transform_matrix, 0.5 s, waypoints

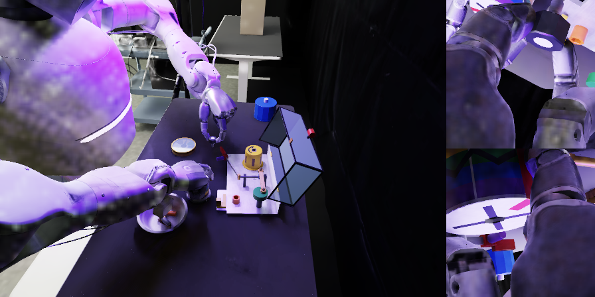R 364 -18 53, 12 35 -93, -91 -33 -25, 67, tips -57 -54 197, -57 -140 202, -27 -77 97, -7 -80 92, 12 -87 82. L 387 134 120, -13 -46 -88, 96 -28 0, 20, tips -46 77 188, -44 112 194, -27 81 97, -7 82 90, 12 88 79. Camera 516 -567 653, -10 77 -63, 99 13 0
right matrix: 0.395 -0.910 0.124 0.364 -0.877 -0.333 0.347 -0.018 -0.275 -0.246 -0.929 0.053; gripper: 0.067; thumb: -0.057 -0.054 0.197; index: -0.057 -0.140 0.202; middle: -0.027 -0.077 0.097; ring: -0.007 -0.080 0.092; little: 0.012 -0.087 0.082
left matrix: 0.245 0.961 -0.131 0.387 0.842 -0.277 -0.463 0.134 -0.481 0.003 -0.877 0.120; gripper: 0.020; thumb: -0.046 0.077 0.188; index: -0.044 0.112 0.194; middle: -0.027 0.081 0.097; ring: -0.007 0.082 0.090; little: 0.012 0.088 0.079

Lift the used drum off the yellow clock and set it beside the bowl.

right matrix: 0.397 -0.909 0.126 0.364 -0.875 -0.334 0.349 -0.017 -0.276 -0.249 -0.929 0.053; gripper: 0.082; thumb: -0.060 -0.048 0.196; index: -0.059 -0.144 0.201
left matrix: 0.244 0.961 -0.130 0.388 0.842 -0.276 -0.463 0.135 -0.481 0.003 -0.877 0.120; gripper: 0.005; thumb: -0.046 0.076 0.188
